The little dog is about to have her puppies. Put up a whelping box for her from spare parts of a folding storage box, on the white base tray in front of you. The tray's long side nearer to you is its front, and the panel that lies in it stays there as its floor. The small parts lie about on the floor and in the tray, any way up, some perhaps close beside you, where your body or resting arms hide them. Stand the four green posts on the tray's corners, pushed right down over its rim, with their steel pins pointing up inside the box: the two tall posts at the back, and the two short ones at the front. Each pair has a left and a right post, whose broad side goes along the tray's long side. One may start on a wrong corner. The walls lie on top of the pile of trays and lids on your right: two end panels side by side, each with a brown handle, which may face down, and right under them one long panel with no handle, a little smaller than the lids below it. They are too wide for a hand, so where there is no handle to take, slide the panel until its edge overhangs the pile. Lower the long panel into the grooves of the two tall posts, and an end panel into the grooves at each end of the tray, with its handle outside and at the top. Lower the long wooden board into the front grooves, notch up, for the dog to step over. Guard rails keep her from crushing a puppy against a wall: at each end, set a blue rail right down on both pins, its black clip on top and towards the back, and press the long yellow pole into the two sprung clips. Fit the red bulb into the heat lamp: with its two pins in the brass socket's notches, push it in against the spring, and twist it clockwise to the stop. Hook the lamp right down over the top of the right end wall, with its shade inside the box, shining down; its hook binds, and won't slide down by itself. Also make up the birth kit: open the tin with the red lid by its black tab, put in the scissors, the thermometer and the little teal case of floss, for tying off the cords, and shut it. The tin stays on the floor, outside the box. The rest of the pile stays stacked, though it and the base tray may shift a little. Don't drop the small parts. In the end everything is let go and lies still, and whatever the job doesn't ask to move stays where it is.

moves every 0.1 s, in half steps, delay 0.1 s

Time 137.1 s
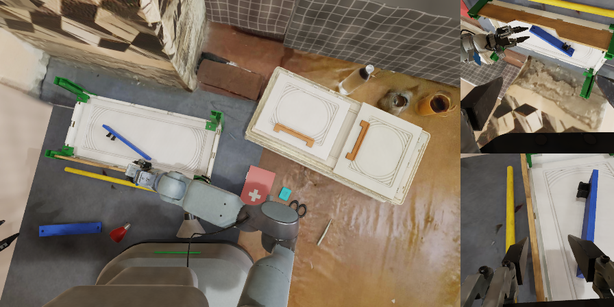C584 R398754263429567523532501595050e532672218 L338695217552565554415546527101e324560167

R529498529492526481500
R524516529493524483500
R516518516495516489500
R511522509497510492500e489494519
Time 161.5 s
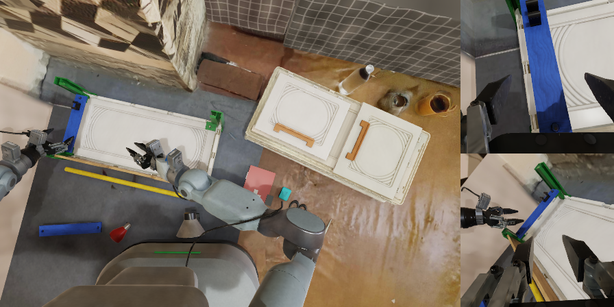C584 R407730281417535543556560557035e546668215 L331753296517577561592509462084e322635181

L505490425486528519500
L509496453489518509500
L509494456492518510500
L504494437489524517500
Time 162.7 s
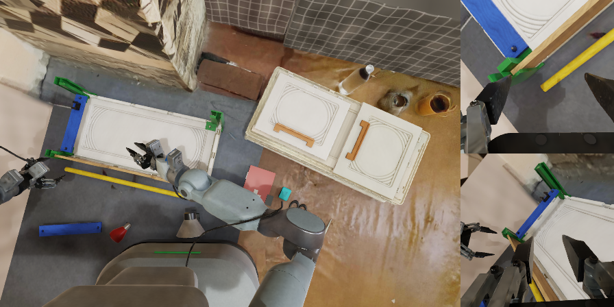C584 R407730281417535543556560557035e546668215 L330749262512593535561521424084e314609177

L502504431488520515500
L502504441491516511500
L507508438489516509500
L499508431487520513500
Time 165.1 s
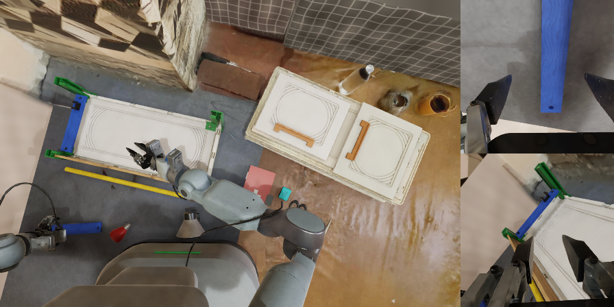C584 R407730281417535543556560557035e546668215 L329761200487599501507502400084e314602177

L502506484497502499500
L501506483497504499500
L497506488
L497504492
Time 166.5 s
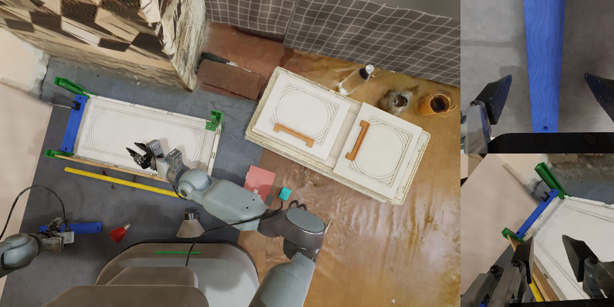C584 R407730281417535543556560557035e546668215 L328774196487599499505499400084e315614174

L495514503
L497512502
L497512502
L498514501
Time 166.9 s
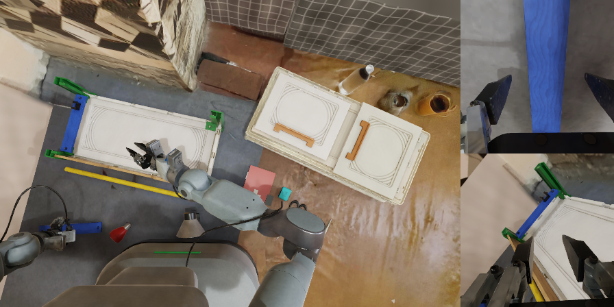C584 R407730281417535543556560557035e546668215 L327777196487599499505500400084e316617173

L497514502
L497514502
L497510502
L497506502500498500460
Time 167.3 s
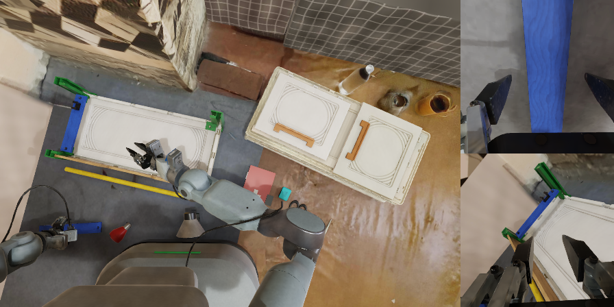C584 R407730281417535543556560557035e546668215 L327780196487599499505500400084e317620173

L498502501500498500460
L499500503500500500460
L499500503500500500460
L499500503500500500460
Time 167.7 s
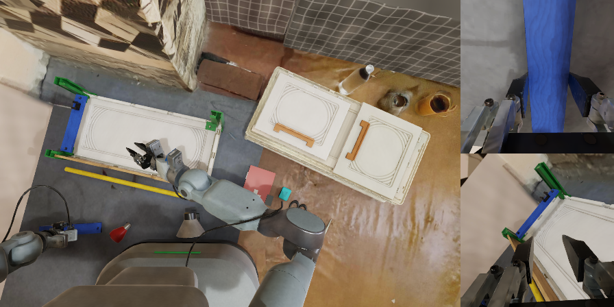C584 R407730281417535543556560557035e546668215 L327780196487599499505499400044e317620173

L499500503500500500460
L499500503500500500460
hold
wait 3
R514484496490502507540 L501470502
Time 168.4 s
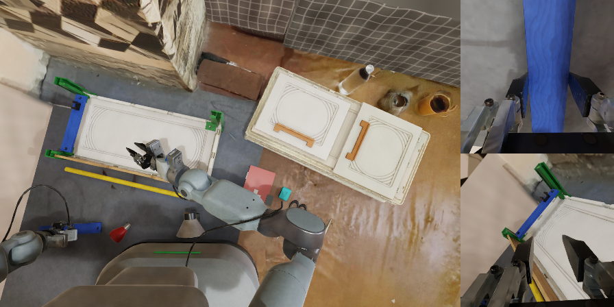C584 R407730281417535543556560557035e547668214 L327780196487599498505499400044e317619173

R527470489480504513540 L504440502
R527468494483504514532 L504440502502502499490
R527462489480504516514 L531444513508506490490
R534456487475504519505 L549440523513510487490
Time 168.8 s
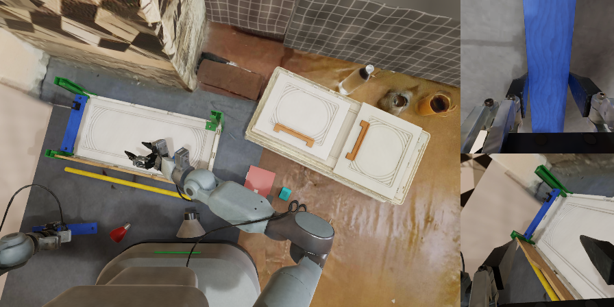C584 R411725280415534541551572547076e551666212 L327771198487599501505501400044e315611175

R537456490478504517500 L553446529514512486490
R529460490480504516500 L562458528515512483490
R524466489483504514500e524492472 L553466525513512484490
R525468491483504514500e524492472 L550466524513512484490
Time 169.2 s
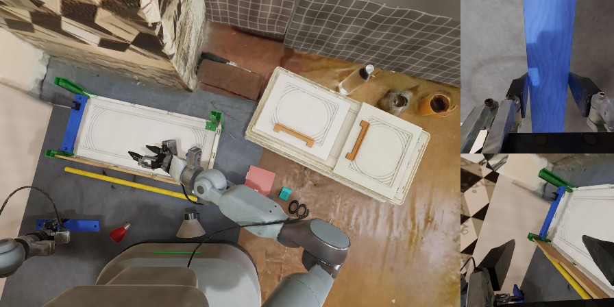C584 R418717277413530538543584533079e558663208 L337761205499599513497513401044e314600177

R528464491481504515500 L551464529514512486490
R527466494483504514500 L548466525513512487490
R526466492483504514500 L552466528514512486490
R525466488481504515500 L553464529516512484490
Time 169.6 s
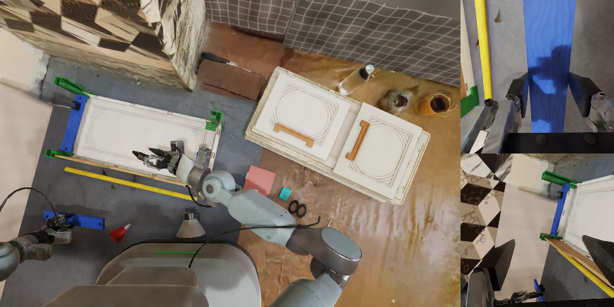C584 R423711276411526537535592519079e563661203 L347754213510597524490525404044e314595178

R527468489482504512500 L551466526514510486490
R527468489482502512500 L548466525514510486490
R528464491481502515500 L551464529515512483490
R526468492483504514500 L547466527514512486490
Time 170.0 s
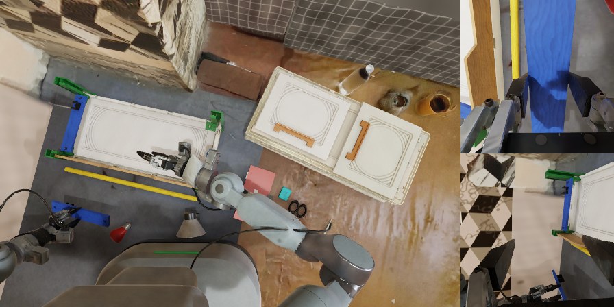C584 R428705274409522536525597504079e568657199 L358746220524591534486537408044e314592179

R525468491484504513500 L546466529516512487490
R525464488483504514500 L553464532516512484490
R526468492482504512500e518486473 L548466533514512486490
R527468489483502514500e518486473 L548464535514512486490
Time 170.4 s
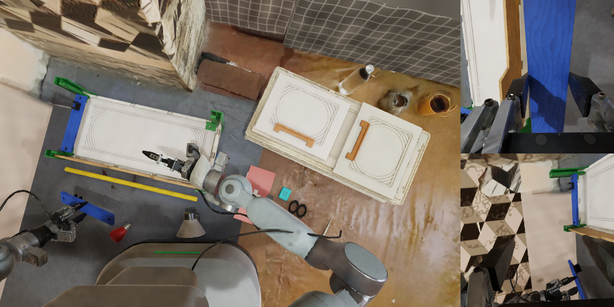C584 R434699272408518536516598491079e572653196 L368740226536584541482549415044e314590180

R529466490481504515500 L552462538516512484490
R528468491482504512500 L547464534514510486490
R513480494492502506500 L547464534514510486490
R502492496 L552462538519512485490
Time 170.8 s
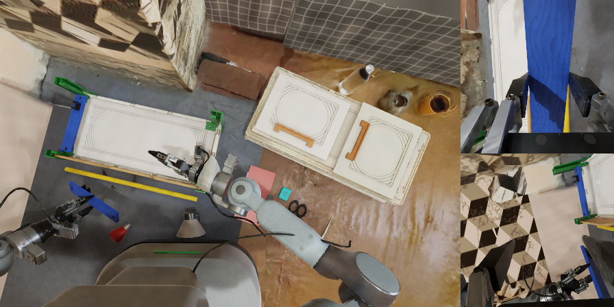C584 R439693270408514536506597478079e576650192 L378732233548575546481560422044e314591179

L548466535517510486490
L544468533514510486490
L547464538516512484490
L544466538517510486490
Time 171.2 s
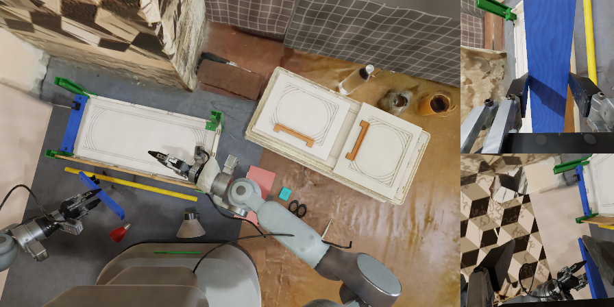C584 R439692270408514536506597477079e576650191 L388725240560563549482571432044e314594178

L544464538517510486490
L548462535516512484490
L544464538516512484490
L543466539517510486490
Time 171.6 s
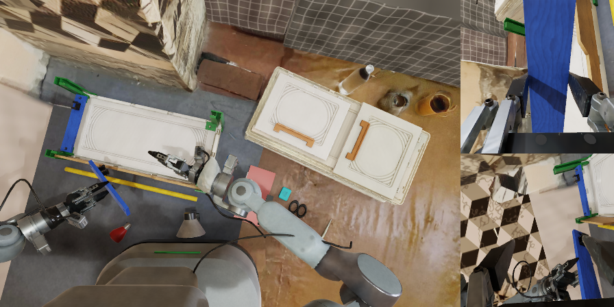C584 R439692270408514536506597478079e576649191 L398717247571550550485580442044e314600177

L546464539517510486490
L545464535514510486490
L543464539516510484490
L546462539519512485490
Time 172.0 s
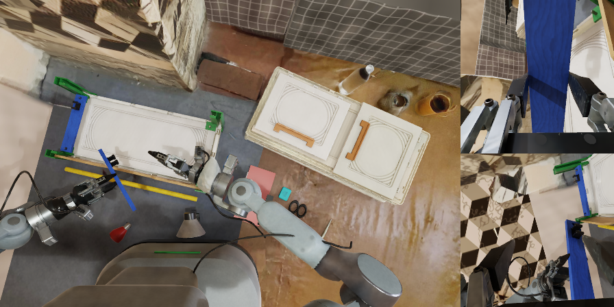C584 R439692270408514536506597478079e576649191 L408710254580536549490587452044e315609176

L542466537517510486490
L543464539517510486490
L544464538516510484490
L539466537514508486490
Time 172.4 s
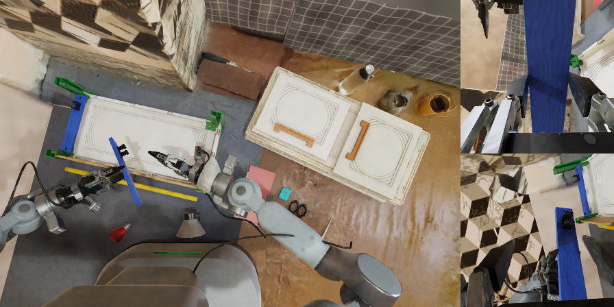C584 R439692270408514536506597478079e576649191 L418703261587521545496593464044e317620176

L521480524510506493490
L518482519508504494490
L519482518507504493490
L523482516507506493490
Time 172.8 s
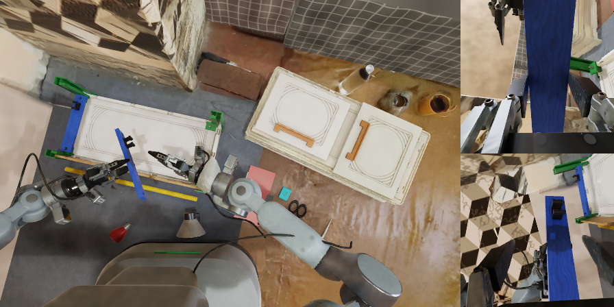C584 R439692270408514536506597478079e576649191 L424698266590512542500596471044e319628177

L516486516507504496490
L512486514506502494490
L511488509504502495490
L508492509503502498490e501504516
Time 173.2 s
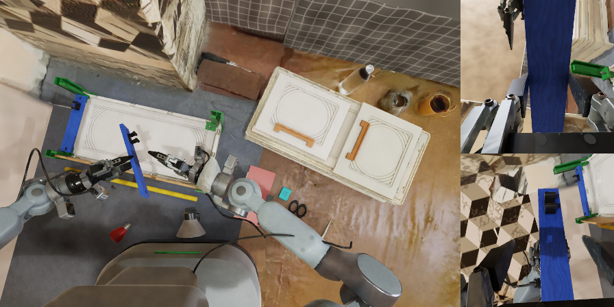C584 R439692270408514536506597478079e576649191 L427695268592507540504597475044e321633178

L508492509505502497490e501502519
L510492508505502497490
L509494506
L504496502
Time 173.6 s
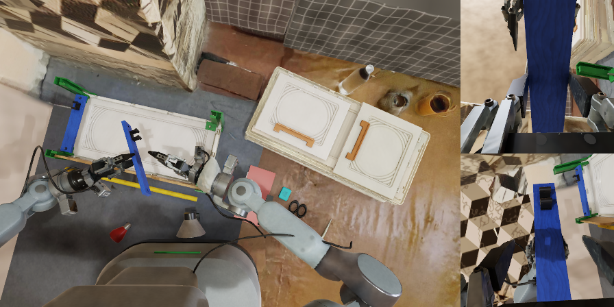C584 R439692270408514536506597478079e576650191 L429694270592504539505597478044e321634181

hold
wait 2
R475506509499498503500
R455508518
R458508516
